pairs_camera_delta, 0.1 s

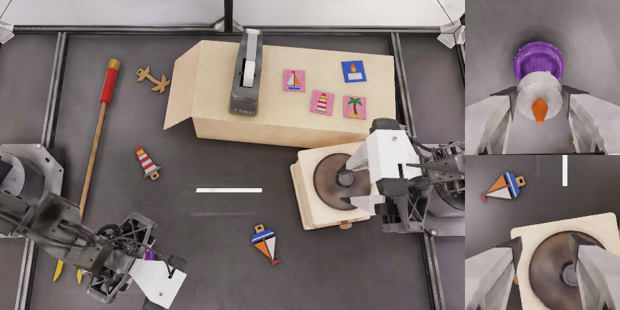R 189 47 559, -57 24 78, -1 -96 29, 38. L -187 196 688, -1 30 95, -46 85 -27, 35. Camera 795, 1 -30 -95

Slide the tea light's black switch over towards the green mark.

R: position x=-1 y=+0 z=-2 rotation rx=+0.1 ry=-0.1 rz=-0.2 grip=+1 | L: position x=-4 y=+0 z=+5 rotation rx=+0.4 ry=-0.8 rz=+0.0 grip=-15
